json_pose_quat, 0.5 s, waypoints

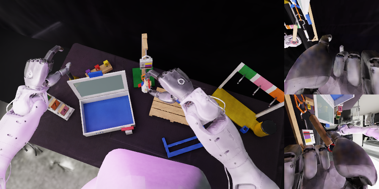R 471 91 321, 12 74 -66, -80 -32 -51, 17, tips -48 -81 193, -45 -107 194, -27 -77 97, -7 -80 91, 11 -88 81. L 484 431 311, 87 -35 -34, 48 49 73, 49, tips -53 66 196, -52 124 196, -27 77 97, -6 80 92, 12 87 83. Camera 179 28 1032, 32 10 -94, 28 -96 0
{"right": {"position": [0.471, 0.091, 0.321], "rotation": [0.391, -0.801, 0.432, 0.135], "gripper": 0.017, "thumb": [-0.048, -0.081, 0.193], "index": [-0.045, -0.107, 0.194], "middle": [-0.027, -0.077, 0.097], "ring": [-0.007, -0.080, 0.091], "little": [0.011, -0.088, 0.081]}, "left": {"position": [0.484, 0.431, 0.311], "rotation": [0.557, 0.483, 0.660, 0.142], "gripper": 0.049, "thumb": [-0.053, 0.066, 0.196], "index": [-0.052, 0.124, 0.196], "middle": [-0.027, 0.077, 0.097], "ring": [-0.006, 0.080, 0.092], "little": [0.012, 0.087, 0.083]}}

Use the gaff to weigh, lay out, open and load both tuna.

{"right": {"gripper": 0.000, "thumb": [-0.048, -0.080, 0.194]}, "left": {"gripper": 0.050}}
